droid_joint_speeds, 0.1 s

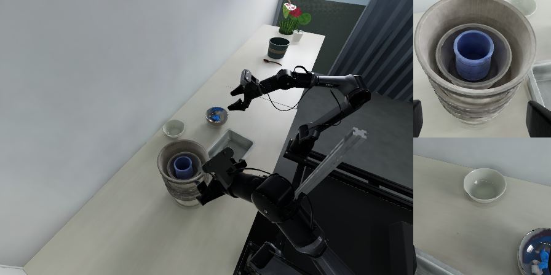R joints 21 70 -61 3 31 -2, 357 -175 314, 77 27 -58, 33 -95 0, 99. L joints -21 52 -67 3 61 -4, 244 225 358, 71 -22 -67, -29 -96 1, 80. Camera 120 447 837, 33 -55 -77, -86 -51 0

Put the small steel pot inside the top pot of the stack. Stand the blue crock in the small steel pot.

done
